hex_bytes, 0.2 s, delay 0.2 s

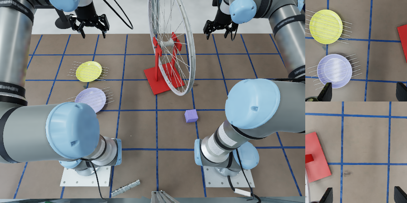R 329 590 678, 6 100 7, 100 -7 3, 88. L -262 507 589, -4 100 2, 100 4 4, 87. Camera 942, 0 89 46, 100 0 0

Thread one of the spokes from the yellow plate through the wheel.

73070B5AB856914790000800800800800800800000
